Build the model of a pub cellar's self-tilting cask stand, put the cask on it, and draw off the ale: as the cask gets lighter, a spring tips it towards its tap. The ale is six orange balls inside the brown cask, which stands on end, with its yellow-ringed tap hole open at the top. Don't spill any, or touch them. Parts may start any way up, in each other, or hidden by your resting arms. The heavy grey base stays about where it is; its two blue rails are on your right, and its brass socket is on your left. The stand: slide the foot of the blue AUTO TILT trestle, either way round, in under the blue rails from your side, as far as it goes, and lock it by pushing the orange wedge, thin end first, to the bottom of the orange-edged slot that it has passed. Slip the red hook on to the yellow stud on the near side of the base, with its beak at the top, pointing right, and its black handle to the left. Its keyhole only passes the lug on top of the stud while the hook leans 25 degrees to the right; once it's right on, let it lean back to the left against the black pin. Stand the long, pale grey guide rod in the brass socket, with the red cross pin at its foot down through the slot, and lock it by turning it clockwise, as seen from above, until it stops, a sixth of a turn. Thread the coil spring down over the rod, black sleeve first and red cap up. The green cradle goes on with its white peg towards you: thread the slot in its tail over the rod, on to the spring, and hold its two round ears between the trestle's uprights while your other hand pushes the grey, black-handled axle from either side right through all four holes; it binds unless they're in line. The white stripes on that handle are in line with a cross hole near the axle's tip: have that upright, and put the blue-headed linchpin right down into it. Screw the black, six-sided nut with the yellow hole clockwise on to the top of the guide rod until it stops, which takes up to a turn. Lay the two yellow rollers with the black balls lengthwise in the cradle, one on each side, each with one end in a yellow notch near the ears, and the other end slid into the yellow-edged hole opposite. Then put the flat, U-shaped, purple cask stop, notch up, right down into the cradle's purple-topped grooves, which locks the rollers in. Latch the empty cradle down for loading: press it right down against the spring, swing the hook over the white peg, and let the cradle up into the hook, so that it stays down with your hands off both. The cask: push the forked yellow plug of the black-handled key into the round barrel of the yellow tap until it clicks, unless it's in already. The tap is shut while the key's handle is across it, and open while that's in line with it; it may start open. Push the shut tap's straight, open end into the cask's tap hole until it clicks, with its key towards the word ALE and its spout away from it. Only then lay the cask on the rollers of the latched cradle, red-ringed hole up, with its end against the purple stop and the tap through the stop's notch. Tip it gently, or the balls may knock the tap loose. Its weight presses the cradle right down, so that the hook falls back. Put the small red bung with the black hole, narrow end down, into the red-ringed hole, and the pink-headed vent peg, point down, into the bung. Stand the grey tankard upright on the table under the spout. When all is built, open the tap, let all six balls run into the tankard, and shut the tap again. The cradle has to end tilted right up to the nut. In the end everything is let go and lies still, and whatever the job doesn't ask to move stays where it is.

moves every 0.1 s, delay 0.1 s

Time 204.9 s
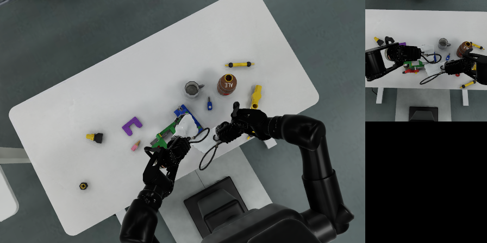C583 R527832275527596500428520433020e589731276 L503816278482597484573524564024e475724210

R500500500500500500514
R500500500500500500505
hold
hold
